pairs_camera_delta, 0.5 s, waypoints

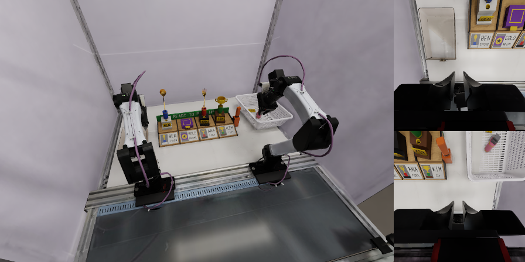R 363 -106 889, -10 23 97, 98 -14 14, 23. L -269 -19 797, -11 22 97, 98 -14 14, 22. Camera 756, 0 -74 -68

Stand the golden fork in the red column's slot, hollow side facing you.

R: position x=-1 y=+2 z=-1 rotation rx=-0.7 ry=-0.6 rz=-0.1 grip=+1 | L: position x=+0 y=+0 z=+0 grip=-1
